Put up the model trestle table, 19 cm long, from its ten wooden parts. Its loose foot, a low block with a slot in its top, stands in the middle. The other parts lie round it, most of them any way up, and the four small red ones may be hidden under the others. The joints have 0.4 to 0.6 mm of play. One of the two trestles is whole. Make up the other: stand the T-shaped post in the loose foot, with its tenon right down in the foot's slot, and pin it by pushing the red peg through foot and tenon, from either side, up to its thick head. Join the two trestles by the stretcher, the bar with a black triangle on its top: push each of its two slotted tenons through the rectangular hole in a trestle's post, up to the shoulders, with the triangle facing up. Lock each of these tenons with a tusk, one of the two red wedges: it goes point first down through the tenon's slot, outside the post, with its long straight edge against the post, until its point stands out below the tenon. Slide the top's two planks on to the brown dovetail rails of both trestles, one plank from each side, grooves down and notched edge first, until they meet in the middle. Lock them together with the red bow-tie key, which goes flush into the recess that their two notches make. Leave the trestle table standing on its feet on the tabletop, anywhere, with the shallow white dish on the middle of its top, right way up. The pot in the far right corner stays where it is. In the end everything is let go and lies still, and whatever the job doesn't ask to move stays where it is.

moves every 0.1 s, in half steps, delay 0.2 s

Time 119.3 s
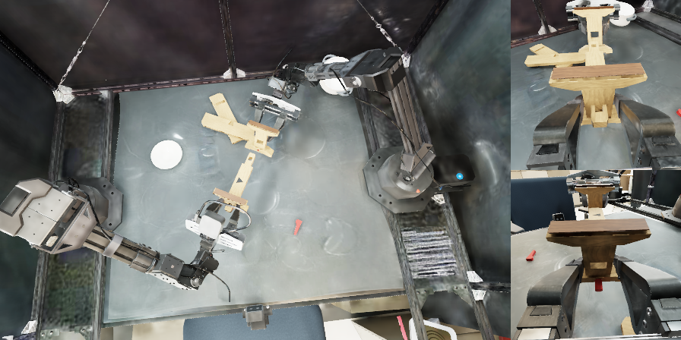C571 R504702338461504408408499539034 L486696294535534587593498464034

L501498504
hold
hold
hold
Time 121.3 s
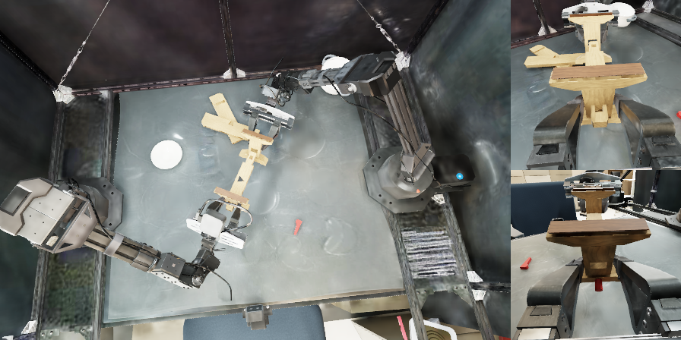C571 R500702331463501407407499537034 L487696295535534588593498464034

R502504498
R502504498
R502502498
hold
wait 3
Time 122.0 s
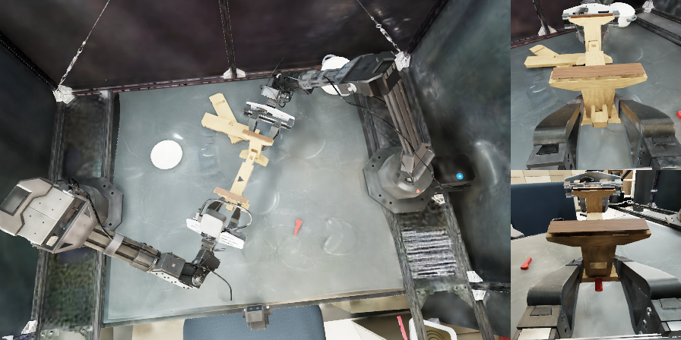C571 R500702331463501407407499537034 L487696295535534588593498464034

R498500498
R499500494
R497500492
R498500488
R497498490
R497496492
R499494496
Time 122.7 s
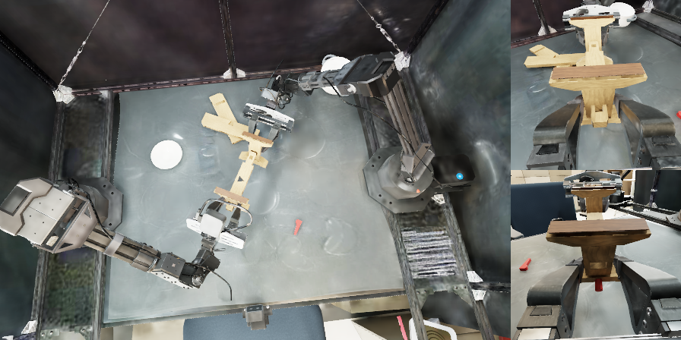C571 R500702330463501407407500537034 L487696295535534588593498464034

R498492500
R498488500
R500486500
R500484498
R498482500
R498484500
R500486500
R498484500
R498484500
R500486500
R500488500
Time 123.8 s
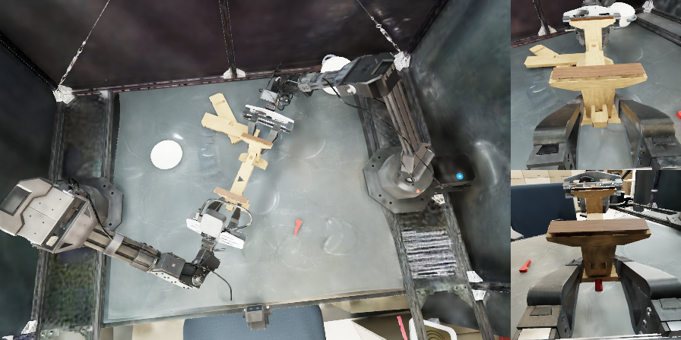C571 R500702329462501407407500538034 L487696295535534588593498464034

R500494502
hold
hold
hold
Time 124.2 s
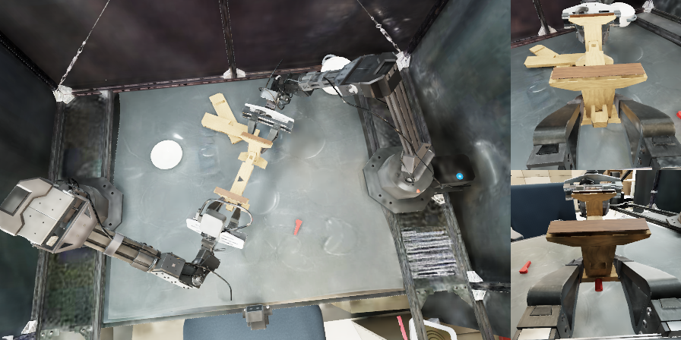C571 R500701329463501407407499537034 L487696295535534588593498464034

R500498500
R500498498
R498496498
R498496498502500500490
R497496495508500497490
R497498494515500494490
R497500494521500493490
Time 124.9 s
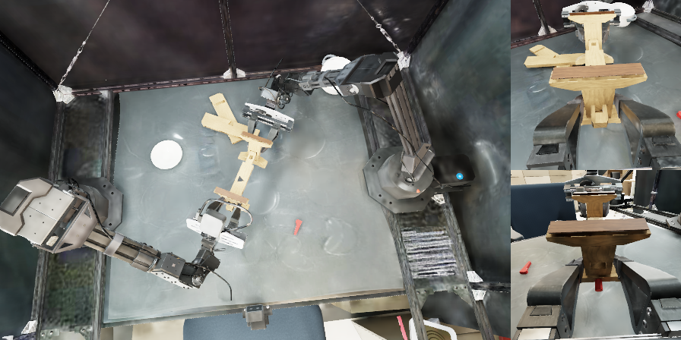C571 R500700329463502407407499537034 L487696295535534588593498464034

R499500492523500491490
R499502492524500489490
R497502490524500489490
R498502488523500491490
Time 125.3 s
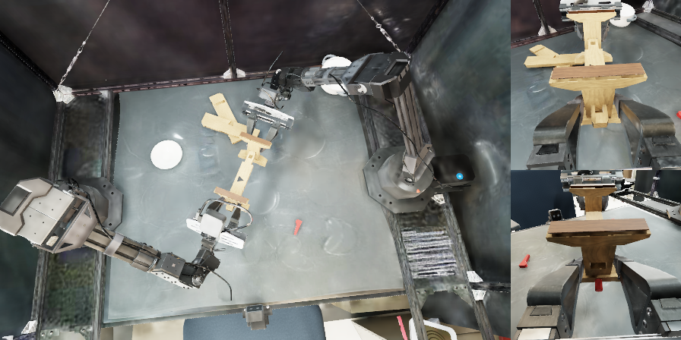C571 R499699329462515409407498538034 L487696295535534588593498464034

R500504488523500491490
R496506485517498492490
R494508485513498494490
R495508481506498497490
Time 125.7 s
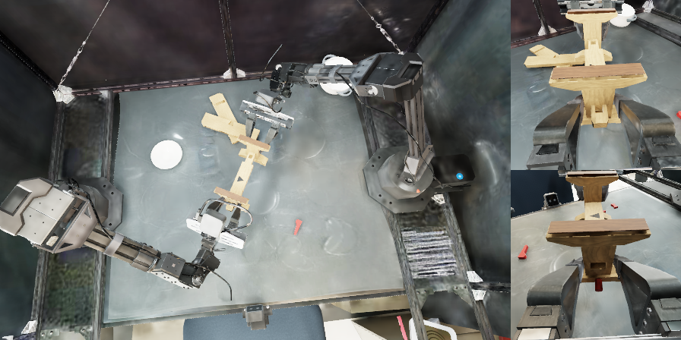C571 R499699328463529412407498538034 L487696295535534588593498464034

R493506481
R494506485
R494506483
R493504481
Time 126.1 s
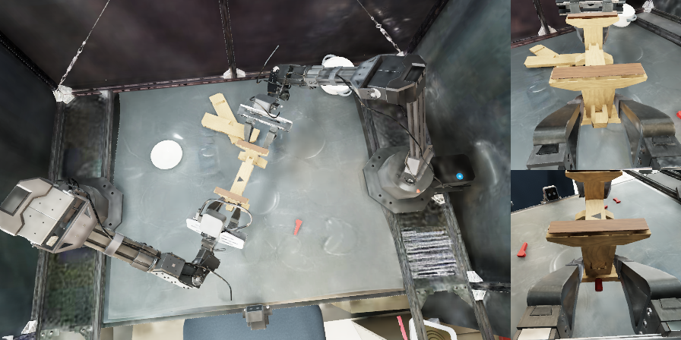C571 R498700326465534413407498537034 L487696295535534588593498464034

R492504483
R492504483
R490504483
R492502483
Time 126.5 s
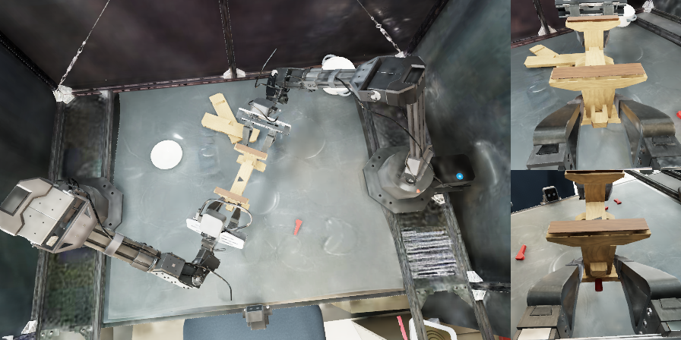C571 R497700323465534413407498536034 L487696295535534588593498464034

R492504485
R494504485
R495504489
R497502492
